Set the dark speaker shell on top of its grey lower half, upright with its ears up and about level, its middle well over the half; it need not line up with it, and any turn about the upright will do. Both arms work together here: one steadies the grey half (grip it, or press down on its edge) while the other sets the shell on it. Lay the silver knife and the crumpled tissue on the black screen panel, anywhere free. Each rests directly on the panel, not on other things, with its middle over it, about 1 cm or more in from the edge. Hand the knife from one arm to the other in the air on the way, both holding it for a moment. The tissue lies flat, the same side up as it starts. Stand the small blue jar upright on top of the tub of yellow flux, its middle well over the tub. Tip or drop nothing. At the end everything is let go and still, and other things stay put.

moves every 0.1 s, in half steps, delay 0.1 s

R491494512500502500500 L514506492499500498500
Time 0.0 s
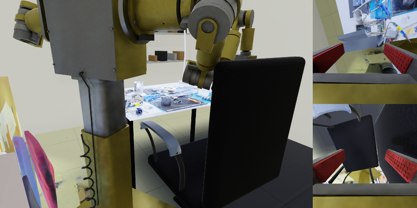C518 R597567465503600503528502404085e555537436 L419509574515596525531519407085e374492558

R482488521498506501500 L531506485498502497500
R463474548499512503500 L561518466494506494500e503500501
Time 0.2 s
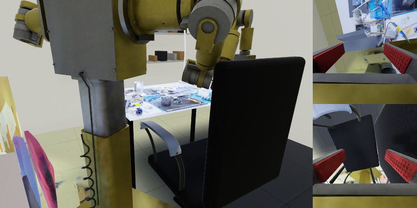C518 R596566466503600502526501403085e554536438 L420510573515596524532518407084e375492558

R446462571499516503500 L586528452492506490500e511504499
R432460584500520504500 L592538447490506490500
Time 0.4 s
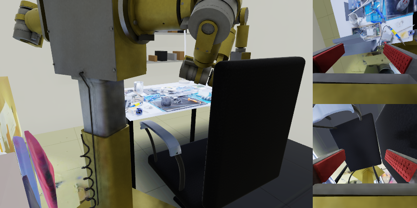C518 R590562474502600501518501402085e550531443 L430514568518596520531514406084e377493557

R426462589501524506500e485456536 L602540441490508490500
R419470589499528507500e510468522 L601548439491508489500
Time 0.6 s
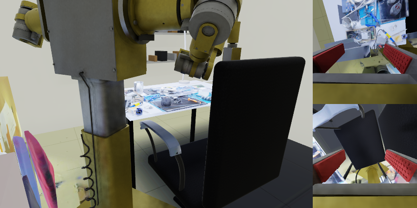C518 R584558482501600502510502401085e548527446 L438517564522596517530510405084e380496556

R419478584499530507500 L598552441493508488500
R415488582502532508500 L592560440493506488500
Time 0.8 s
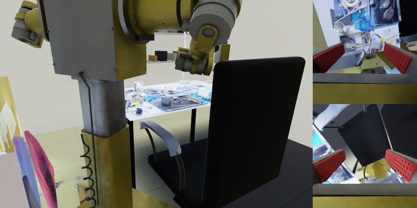C518 R575555491499600502497502400085e548523449 L448523558526596513528506404084e385500554

R410496580503536510500 L589566441496504489500
R408510577503540510500 L583574443499504489500
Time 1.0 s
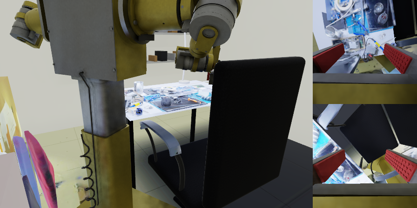C518 R566554501496600504483503402085e549521450 L458530552530595511528503404084e389506551

R406518573504542511500 L577580441498504488500
R404526565505542513500 L569586443499504489500
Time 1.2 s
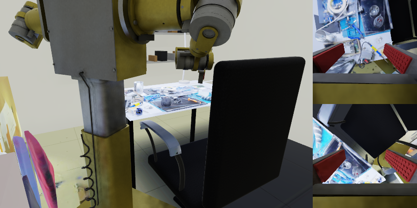C518 R556555509493600507466504406085e549519451 L466538547533594511527501404084e391513548

R405534560505544513500 L564590446501504490500
R404542558505546513500 L560586448502502487500
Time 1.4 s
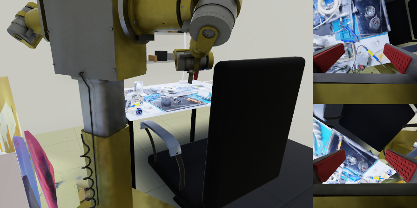C518 R546557517490599511450504414085e548520451 L474548541537592511527500404084e391521544

R402544559505546513500e502514495 L554582449501502490500e501578444
R408542553504542511500e503512496 L539558462501502493500e508562448
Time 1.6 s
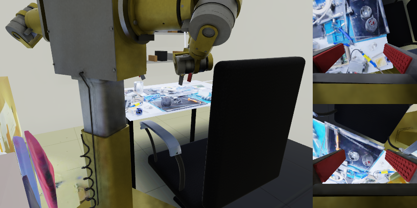C518 R533562526486598517431503428085e548521451 L481560536541590512527501404084e391530538

R419540547505540509500 L528534473499502494500
R440528531504526507500 L514512488
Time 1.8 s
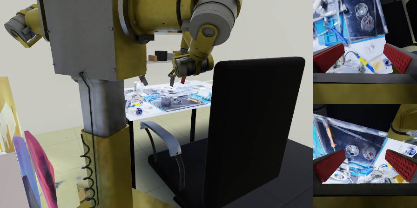C518 R525566532486597522420502440085e547522451 L484564533543590511526500404084e391534534

R460520515501514506500e504502500 L504498495e512518477
R483512507499508503500e511500499 L503492498e513514479
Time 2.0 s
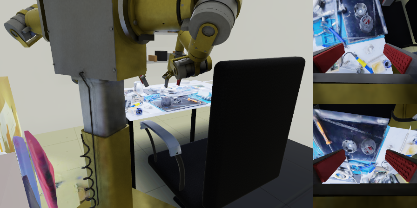C518 R520568534485596523416500445085e547522451 L484565532542590511525500403084e392536532

R497506499 L507492496
R498502497 L506492499
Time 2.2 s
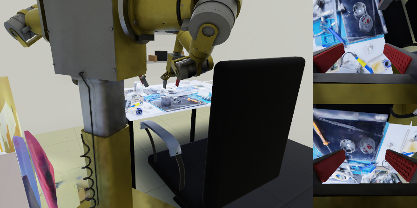C518 R519568534485596523416500446085e547522451 L484565532542590511526500403084e393537531

R498502497 L503492498
R498502497 L502496499
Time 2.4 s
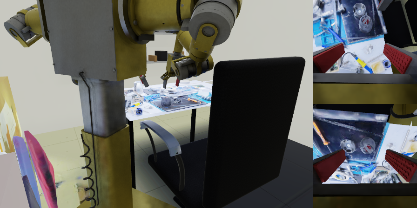C518 R519568534485596523416500446085e547522451 L484565532543590511525500403084e393537531

R498504497
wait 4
R497512502
R492524502
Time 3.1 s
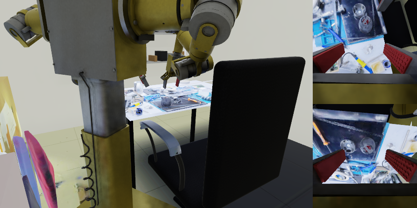C518 R519569534485596523416500446085e547522451 L484565531543590511525499403084e393537531

R486548503e520512491
R481568506e524514489
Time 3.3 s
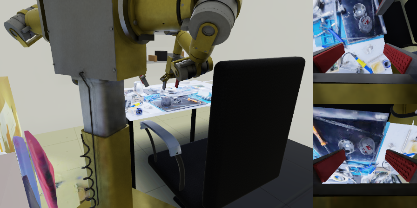C518 R518572535485596523416500446085e548523450 L484565531543590511525499403084e393537531

R490572506
R489566509
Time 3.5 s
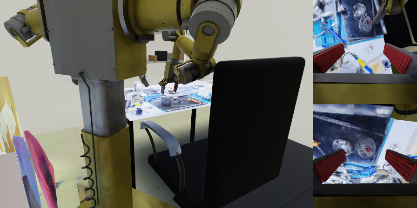C518 R516579536485596523416500446085e550524449 L484565532543590511525499403084e393537531

R490558510500500500495
R493552508500500500495e521496500
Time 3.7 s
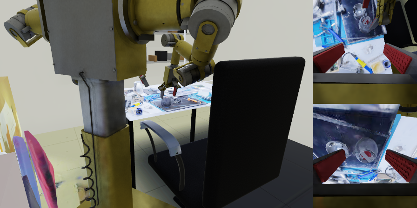C518 R515586537485596523416500446084e549526448 L484565532543590511525499403084e393537531

R494536506500500500493e527488503
R506524503
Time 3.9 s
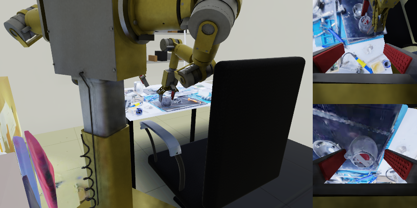C518 R513591538485596523416500446079e551526448 L484565532543590511525499403084e393537531

R503512501500500500492
R500504500500500500492
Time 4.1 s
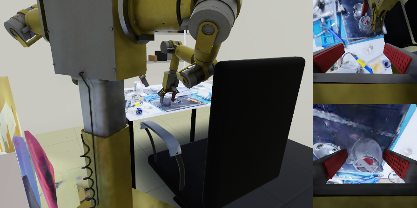C518 R514593538485596524416500446077e552525448 L484565532543590511525499403084e393537531

R500500500500500500492e512490505
R500500500500500500492e512490505
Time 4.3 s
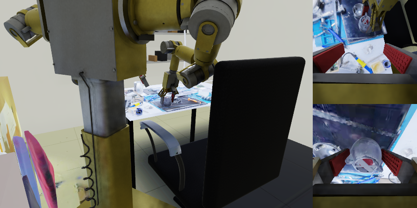C518 R514593538485596523416500446068e552525448 L484565532543590511525499403084e393537531

R505500502499500498492
R500500500500500500495
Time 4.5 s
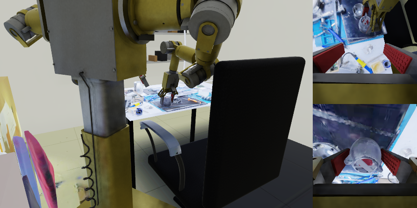C518 R514593538485596523416500446067e553524449 L484565532543590511525499403084e393537531

R500500500500500500495
R500500500500500500506
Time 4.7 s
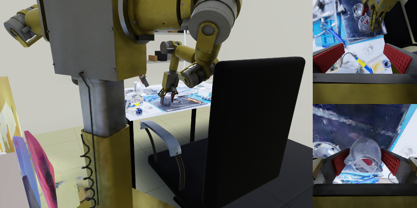C518 R514593539485596524416500446066e553524449 L484565532543590511525499403084e393537531

hold
hold
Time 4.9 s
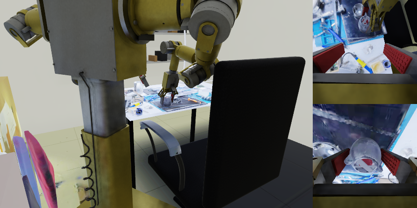C518 R514593538485596524416500445066e553524449 L484565532543590511525499403084e392538531

hold
R500488500 L508504502504498495495
R500476500 L515508503506494490495
R505452504 L534520504506488478500
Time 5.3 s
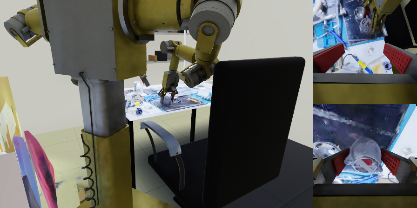C518 R514592538485596523416500445066e554524449 L486564533546588513527501404083e391539530

R509430509 L552528508512484468500e464578424
R535446531500494500500 L564542512514482460500e449596391
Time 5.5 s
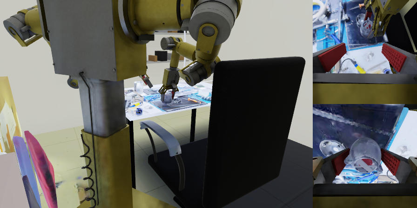C518 R515587539485596523416500446066e554521450 L491566534554582520532502405079e388544525

R560470547500492500500e525432525 L577552510515478453500
R568486549500494500500e524430523 L573568521517480456500
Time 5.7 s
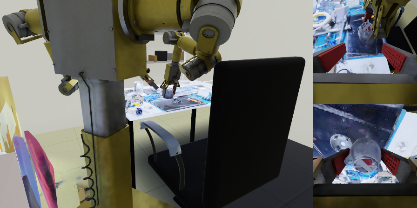C518 R520581543484596522418500442066e556513453 L502570537568566532542500409079e380555512

R571490550502494499500 L575576527519486460500e450558372
R549494535 L570576535516490471500e487538386
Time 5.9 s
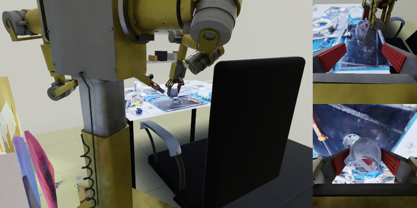C518 R528581548484596522420500440066e558507455 L511577540576551540546501411079e375561500

R528494521500498500500 L563576531510492481500
R513496511e502468508 L548546528504496491500
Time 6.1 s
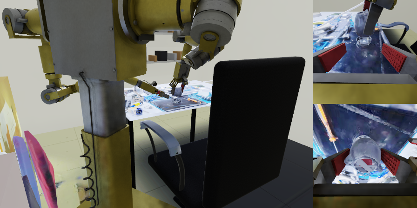C518 R531580550484596522420500440066e558504457 L516583542578545543548501412079e375564493

R505498504e507480505 L530528517
L517506511
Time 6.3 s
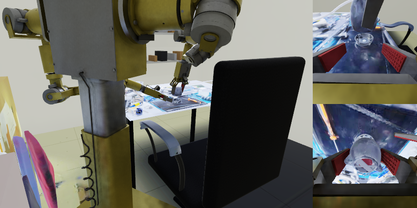C518 R531580551483596522421500439066e558501457 L520588544579543544549500413079e377564490

L504502503
hold
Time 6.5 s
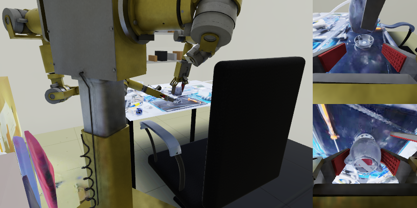C518 R531580551483596522421500439066e558501457 L522588545579543544549500413079e379563491

hold
L511504508
L522510515
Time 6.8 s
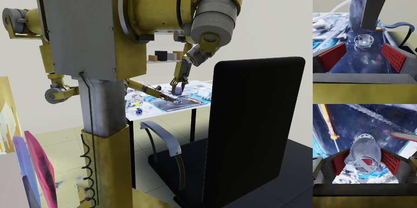C518 R531580551483596522421500439066e558501457 L522589546579543544549500413079e379563491

L532514521500500500496
L540518523
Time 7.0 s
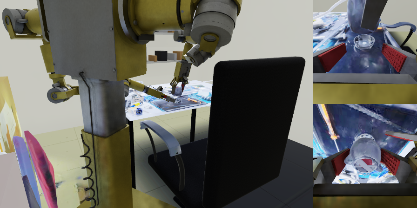C518 R531580551483596522421500439066e558501457 L526591548579543544549500413079e383562492

R500508500 L531514519
R500514500 L520508512
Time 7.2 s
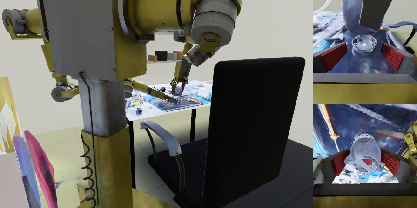C518 R531580551483596522421500439066e558501457 L529592549579543544549500413076e385561493

R500518500 L510504506500500500493e504494520
R499524498 L504500503500500500495e498496522
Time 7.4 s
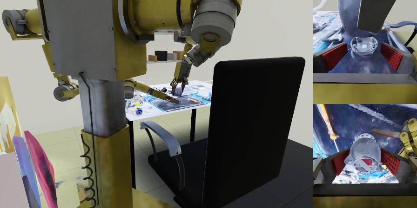C518 R531581552483596522420500439066e558501457 L530593551579543544549499413075e387560493

R499522498 L500500500502500499493
R500520500 L500500500502500499493
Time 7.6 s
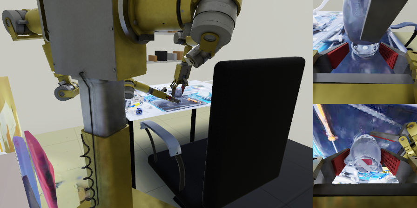C518 R532584551483596522420500440066e558502457 L531592551579542545549500413068e387560495

R500512500 L500502500500500500493
L500500500500500500493e499498510
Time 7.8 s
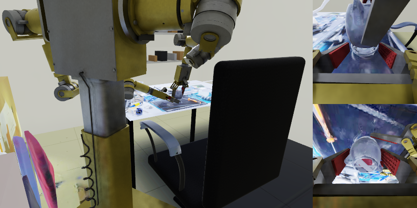C518 R532586551483596522420500440066e557503457 L531592551579543545549500413062e387560495

L500500500500500500493e499498510
L500500500500500500495
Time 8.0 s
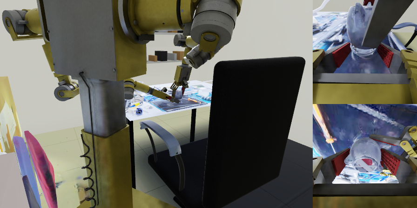C518 R532586551483596522420500440066e557503457 L531592551579543545549499413062e387560496

L500500500500500500495
L500500500500500500507
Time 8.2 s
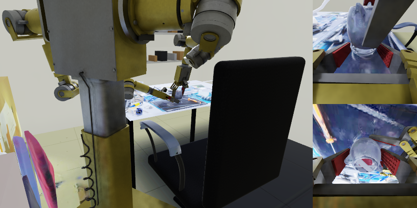C518 R532586551483596522420500440066e557503457 L531592551579542545549500413062e386560496

R500506500
R500516500
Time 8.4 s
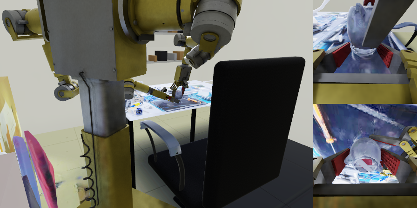C518 R532586551483596522420500440066e557503457 L531592551579543545549500413062e386560496

R500516500
R499512498
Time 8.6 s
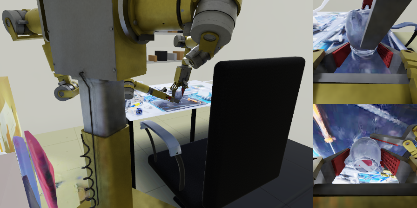C518 R532588552483596523420500440066e557503457 L531592551579543545549500413062e386560496

R500506500
hold
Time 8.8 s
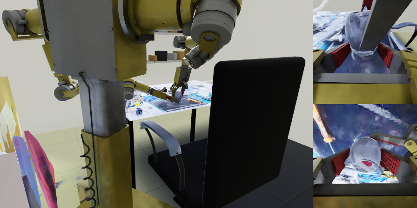C518 R531588552483596523421501439067e557503457 L531593551579543545550499413062e386560496

R501502497500500500514
R501500497500500500509
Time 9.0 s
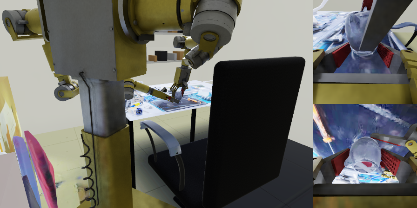C518 R531588552483596523421501439068e557504457 L531593551579543545550499413062e386560496

R500500500500502500507e501492502
R498500501
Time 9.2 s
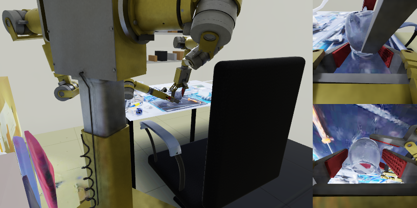C518 R531589552483596523421500439075e557504457 L531593551579543545550499413062e386560496

R502500499
hold
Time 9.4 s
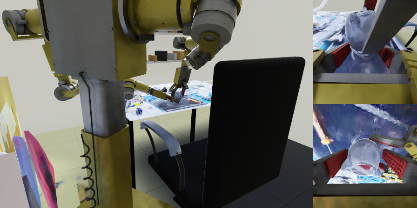C518 R531589552484596523420501440075e557504457 L531593551579543545550499413062e386560496

hold
hold
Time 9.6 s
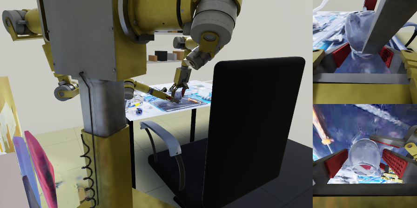C518 R531589552484596523420501440075e558504457 L531593551579543545550499413062e386560496

R503484496 L500500500500500500514
R505468493 L500500500500500500514
R513438486 L487492493500500500512
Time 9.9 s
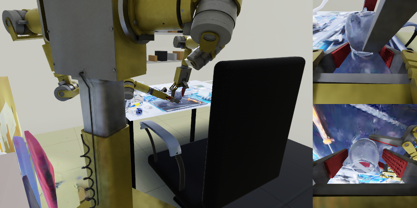C518 R532587551483596523420500440075e559504456 L531593551579543545550499413067e386560496

R516412480 L477486488500500500505
R501418449496518497505 L455474472
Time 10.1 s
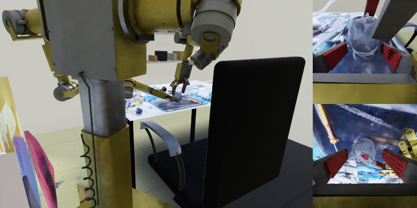C518 R533577548484596522420500440075e564503455 L528591550579542545550500413074e384561496

R484432422494534497505 L436462463499502503500
R474454409494538497505 L431464449496518514495
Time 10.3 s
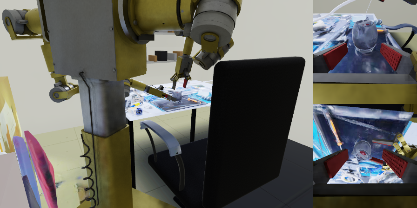C518 R532570543486597522414500449076e567504454 L523588548578543545550500413074e380561497

R471464406494542497500e496552481 L434468443496534521495
R475476431496528497500e483544491 L439466447497542527495e459466596
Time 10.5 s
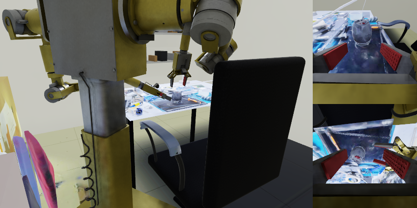C518 R530565530493598521405500468078e568509451 L514584540579551534538502408071e372560505

R478486460499516498500 L441470448495546532493e485456593
R490494483500508500500 L448466447494546531493
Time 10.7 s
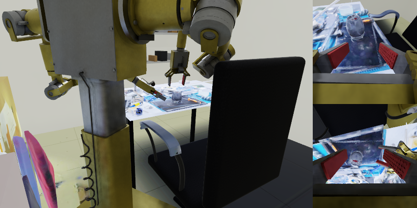C518 R528563525495598521403500474078e567512451 L508582533577562518520503402068e369555516

R495498496 L444470453497546531495
L444474458501548531495e528440571
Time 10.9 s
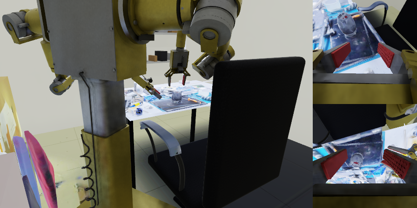C518 R527563525495598521403501474078e567512451 L503579529573568508508503400062e370550524

L446476457506548531500e545452544
L451480454508546530500
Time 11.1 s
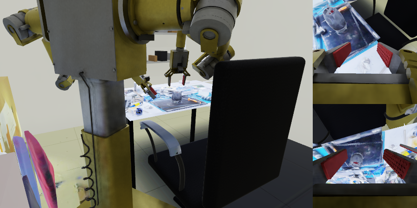C518 R527563525495598521403501474078e567512451 L495578522561579493484504401059e374542533

L452482458510546531500
L453486460514546529500e569456517
